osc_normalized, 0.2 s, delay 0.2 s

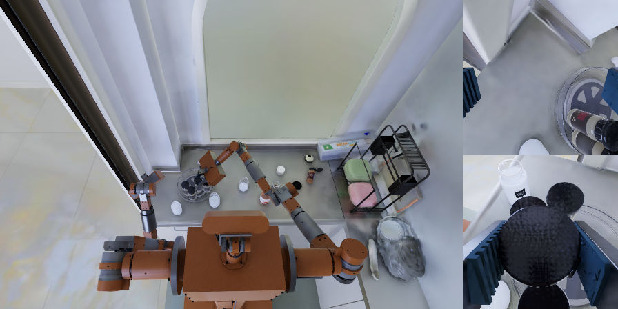R 479 161 151, -27 65 -71, 93 37 -1, 41. L 467 385 167, 56 -1 -83, 51 -79 35, 88. Camera -171 28 1332, 57 -3 -82, -2 -100 3

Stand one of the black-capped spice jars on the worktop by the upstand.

[0.156, -0.026, 0.212, 0.017, -0.008, -0.199, 1.00, 0.000, 0.000, 0.000, 0.000, 0.000, 0.000, -1.00]
